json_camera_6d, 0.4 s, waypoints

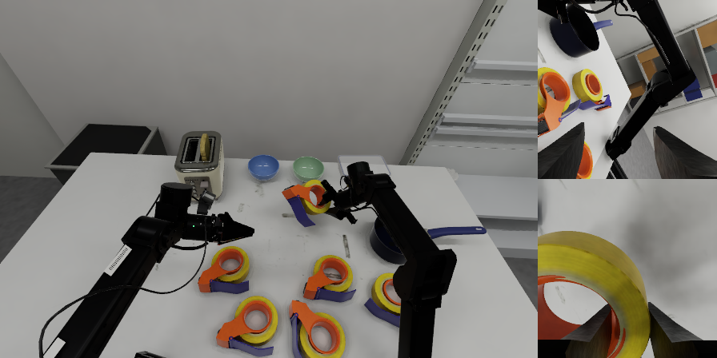R 185 99 885, -51 32 80, 61 79 6, 27. L -48 126 603, 96 14 23, 26 -31 -92, 50. Camera 802, 2 -70 -72
{"right": {"position": [0.185, 0.099, 0.885], "rotation": [0.612, -0.517, 0.599, 0.606, 0.793, 0.065], "gripper": 0.027}, "left": {"position": [-0.048, 0.126, 0.603], "rotation": [0.059, -0.941, 0.333, 0.258, -0.308, -0.916], "gripper": 0.050}}

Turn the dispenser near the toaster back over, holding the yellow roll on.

{"right": {"position": [0.225, 0.114, 0.872], "rotation": [0.764, -0.347, 0.544, 0.546, 0.797, -0.258], "gripper": 0.000}, "left": {"position": [-0.055, 0.134, 0.617], "rotation": [0.072, -0.964, 0.255, 0.333, -0.217, -0.918], "gripper": 0.049}}
